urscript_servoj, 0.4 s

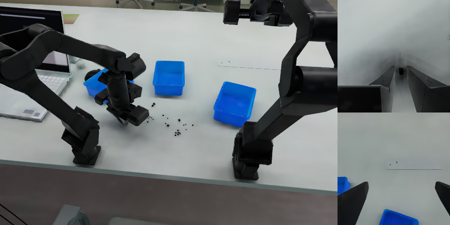R joints 0 70 74 -45 1 0, 351 -232 281, 76 -2 -65, -1 -100 1, 86. L joints -29 71 31 -50 0 1, 140 153 12, 0 0 -100, -50 -87 0, 15. Camera -341 -42 557, 70 6 -71, 10 -100 1
servoj([-0.0001, 1.2169, 1.2952, -0.7853, 0.0157, -0.0028]) # right
rq_move(1) # right
servoj([-0.5055, 1.2404, 0.5480, -0.8795, -0.0038, 0.0125]) # left
rq_move(212) # left

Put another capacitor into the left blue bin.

servoj([-0.5081, 1.2352, 0.5441, -0.8780, -0.0077, 0.0114]) # left
rq_move(255) # left
